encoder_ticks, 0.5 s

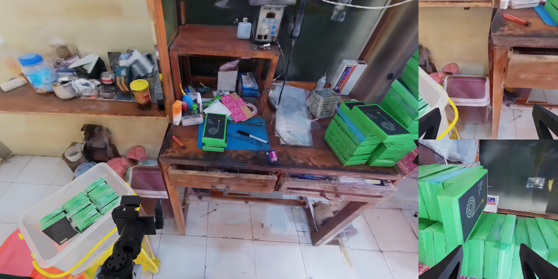R joints 22 -43 -33 120 37 5 35, 531 -510 256, 97 7 -24, 24 3 97, 56. L joints -30 4 3 -126 4 26 0, 453 249 26, 94 0 -34, 0 -100 0, 89. Torso joints -345. Base. Camera 158 58 629, 68 -1 -73, -1 -100 1
2299,1563,1675,3410,2474,2102,2442,56,1706,2091,2081,610,2098,2344,2047,89,-345,0,0,2048

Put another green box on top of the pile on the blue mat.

2314,1630,1708,3353,2532,2192,2267,57,1706,2091,2081,610,2098,2344,2047,89,-345,0,0,2046
